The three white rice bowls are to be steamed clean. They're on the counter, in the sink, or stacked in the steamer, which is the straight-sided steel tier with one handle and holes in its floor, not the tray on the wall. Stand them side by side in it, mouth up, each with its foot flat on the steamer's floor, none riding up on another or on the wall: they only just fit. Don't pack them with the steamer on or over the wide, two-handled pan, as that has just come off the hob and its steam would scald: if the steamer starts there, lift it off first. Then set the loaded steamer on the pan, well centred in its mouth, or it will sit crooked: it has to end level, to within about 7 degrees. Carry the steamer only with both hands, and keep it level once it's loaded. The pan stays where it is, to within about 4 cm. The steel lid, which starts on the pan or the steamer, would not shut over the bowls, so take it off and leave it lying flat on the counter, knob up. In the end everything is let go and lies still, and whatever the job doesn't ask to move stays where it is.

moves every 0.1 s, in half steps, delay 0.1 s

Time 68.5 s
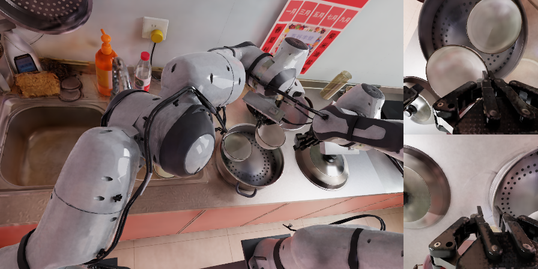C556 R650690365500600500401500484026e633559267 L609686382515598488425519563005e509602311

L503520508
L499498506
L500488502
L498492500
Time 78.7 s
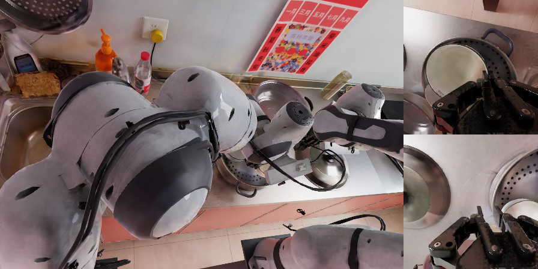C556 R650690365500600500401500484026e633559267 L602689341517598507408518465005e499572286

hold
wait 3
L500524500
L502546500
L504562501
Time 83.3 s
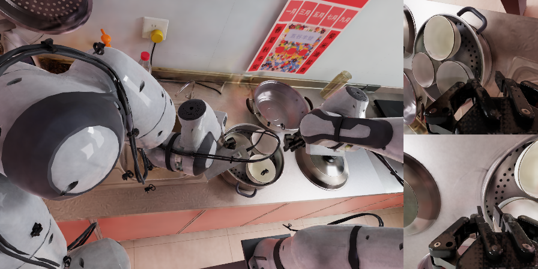C556 R643696366499600499400499491026e632559274 L574697346551585507423550459034e473572291

R500562502 L534550505
R499556504 L527544506
R499540504 L519534509
R502534502 L517528506
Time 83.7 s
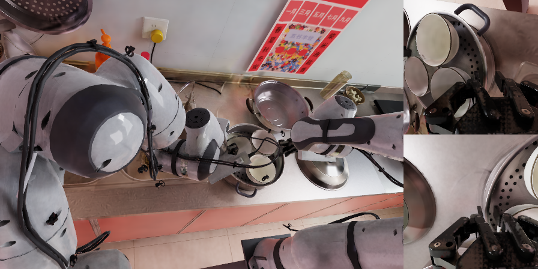C556 R643707366500600499400500491026e631560283 L580706346552585507423550459034e479577298

R502520502502500500474 L509516505500498500466
R500508502502500500474 L501506504500498500466
R500500502500500500477 L498500502500500500469
R500500502500500500487 L500500500502500500478
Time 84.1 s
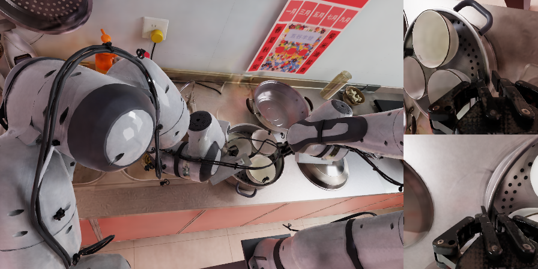C556 R643711366499600500400499491012e631561287 L582709347552585507424550458017e481579301

R500500502500498500490 L500500500500500500488
R500500502500498500490 L500500500502500500488
R500472502500500500490 L500472500502500500488
R500444500 L500444500
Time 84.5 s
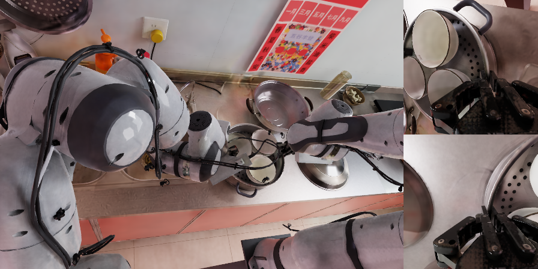C556 R643710366499600500400499490011e631561285 L582708347552585507424550458012e481578299

R502410500 L500408502
R502400498 L500396500
R505404507 L505400505
R510410516500498498490 L508406513
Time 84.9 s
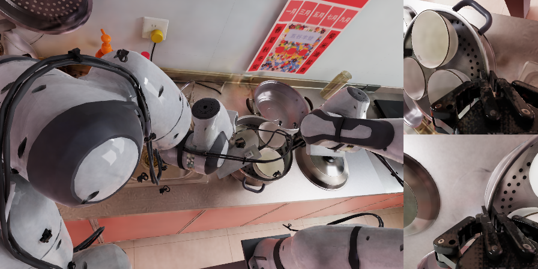C556 R643693366499600500400499490011e632559272 L582691347551585507424550459012e478570289

R529440551498494498490 L533438541498494498490
R547470581498490498490 L552466564500490498490
R560498603498490500490 L568488580500490498490
R560502607500490500490 L567494586502490500490
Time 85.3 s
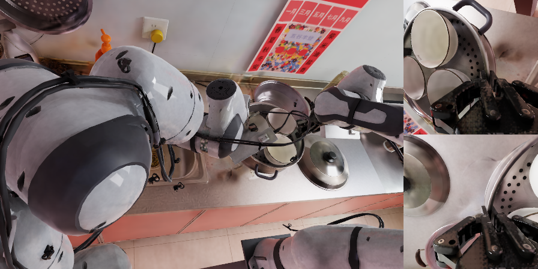C556 R650683380499600499401499484011e632560276 L591681357552585510427550454012e483570287

R558494607502490500490 L565494588502490500490
R558494605502490500490 L567492584502488500490
R556496603500490500490 L565494584500490500490
R558496605500490500490 L565494586500490500490
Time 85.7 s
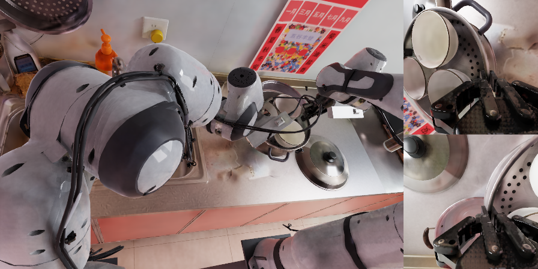C556 R660683399499600500403499477011e632563296 L602681372551585513430550449012e492577296

R558494605500490500490 L567492586500490500490
R556494605500490500490 L567490586502488500490
R556494605500490500490 L567490584502488500490
R556494607500490500490 L567490586502488500490
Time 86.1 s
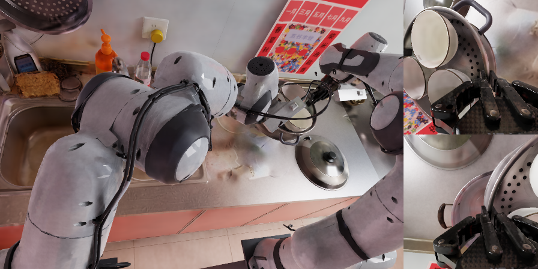C556 R673683423500600499405500469011e633575317 L618682390549585518435550443012e505591305

R554496602500490500490 L565492584502490502490
R553494600500490500490 L563490581500490502490
R537506570500494502490 L545502557500494500490
R522518543502496502490 L525514536
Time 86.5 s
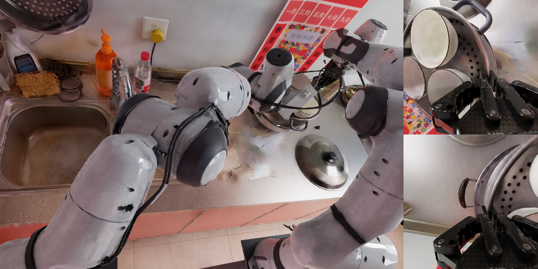C556 R682684440500600499407499463011e637586330 L629682404547586521438549438012e515605309

R508512515 L508510513
R505496509 L505494507
R504488503 L502482502
R504492503 L502486500
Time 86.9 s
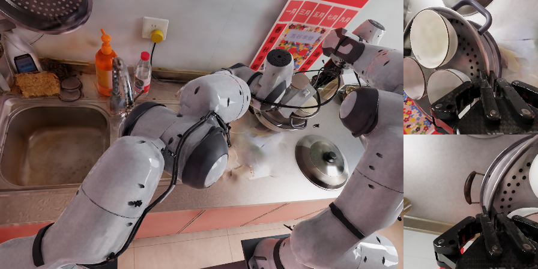C556 R683687443499600499408499461011e639592334 L630685407547585521439549438012e518611311

R504496503 L502490500
R504496503 L502490500
R504496503 L502490500
L502494500
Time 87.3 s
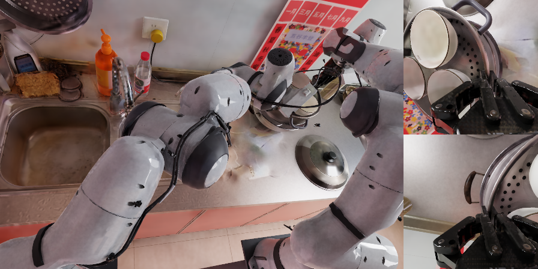C556 R683686443499600499408499461011e639591334 L631685407547585521439549438012e518611311

L502496500
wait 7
R498512500500500502490 L496506499499498504490
R494524499499500504490 L494514499499498506490
R496526499 L496516499
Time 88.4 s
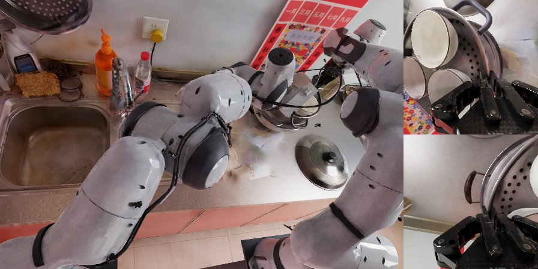C556 R683687443498600499408498461011e640592334 L631685407547586521438549438012e518611310

R500518500 L498516502
R502512502 L500514502
R500514500 L498516502
R500510500 L498512502
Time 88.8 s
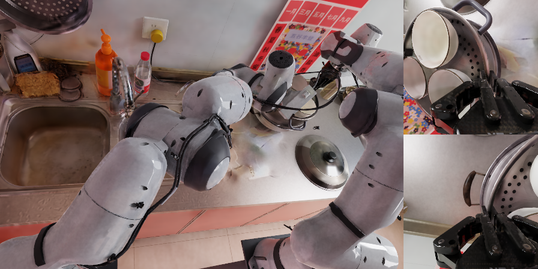C556 R683691443497600499408497462011e640593335 L631687407546586521438548438012e519612310

R498508500 L496512501
R498508500 L496512501
R498508500 L496512501
R498508500 L496512501
R498508500 L496512501
R498508500 L496512501
R498508498 L496510501
R498510498 L496510501
R498510498 L496510499
R498510498 L496510499
R498510498 L496510499
R498510498 L496510499
R500504500500500502516 L498504500500500502522
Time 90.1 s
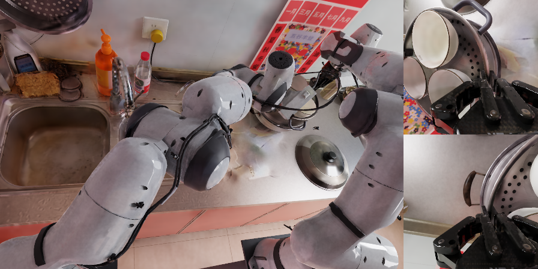C556 R683691444497600500408497461011e640593335 L631687407546586522438549438012e519612310

R500500500500500502516 L500496500500500502522
R500500500500500500516 L500498500500500502522
R493500495498500502507 L504494499498500500513
R489474492 L489472490498500500505
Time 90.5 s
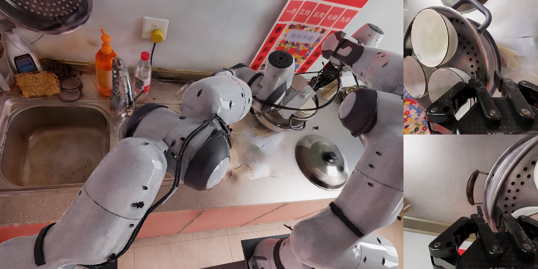C556 R684690445498600501408498461027e641593335 L630687407545587522438548438032e519611310

R493446491 L476444485
R497410492 L455414472
R501402492 L447408462
R508424497496502501534 L451434461498500500526
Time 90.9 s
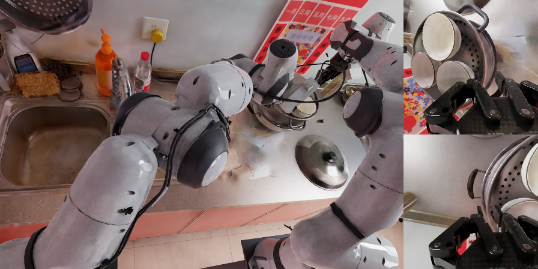C556 R685676445498600501408498461027e641591334 L624674405545586522438548438034e514601307

R514448500496500501534 L459456464498500500526
R506484499496500501531 L483484477498500498523
R497500495495500503521 L499494490498500498514
R489506494497500504512 L506500497500500498505
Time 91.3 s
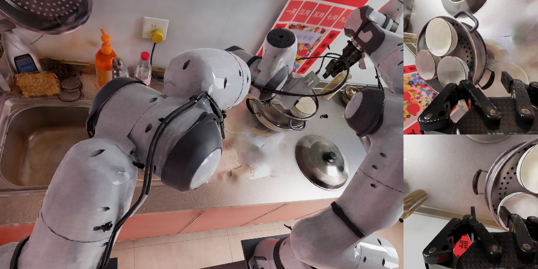C556 R689666446498600500408498461053e643592334 L616666400545587522438548438057e507589302

R489502494 L506500499
R489502492 L505498497
R489504492 L505498497
R493502495 L502496498
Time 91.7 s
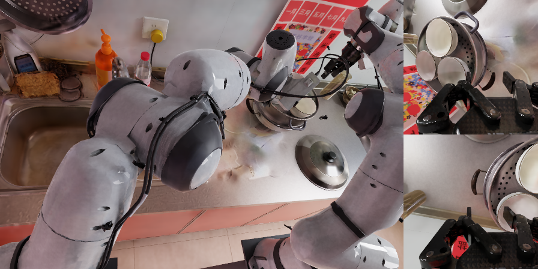C556 R688667446497600500408497462060e643592334 L617667399546586522438549439060e507589302

R496500497
hold
hold
hold
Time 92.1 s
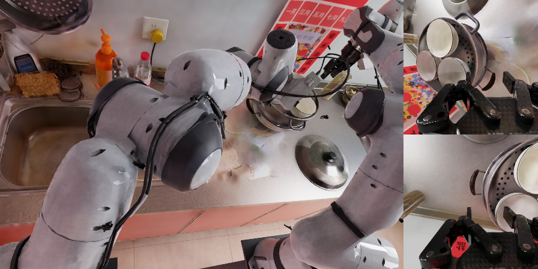C556 R687667445497600499408497461060e643592334 L617666399546586522438549438060e507589302

hold
hold
hold
hold
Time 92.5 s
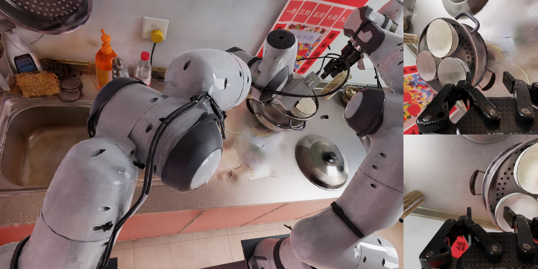C556 R687667445497600499408497462060e643592334 L617666399546586522438549438060e507589302

hold
hold
hold
hold
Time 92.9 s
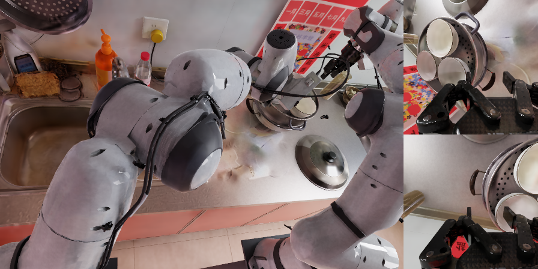C556 R687667445497600499408497461060e643592334 L617666399546586522438549438060e507589302

hold
hold
hold
hold
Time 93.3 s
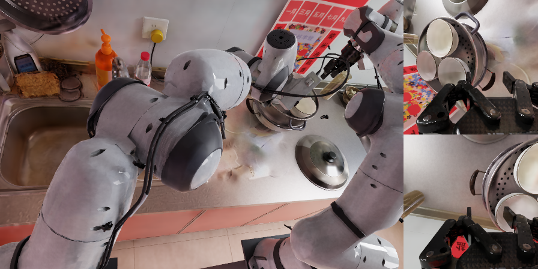C556 R687667445497600499408497462060e643592334 L617666399546586522438549438060e507589302

done
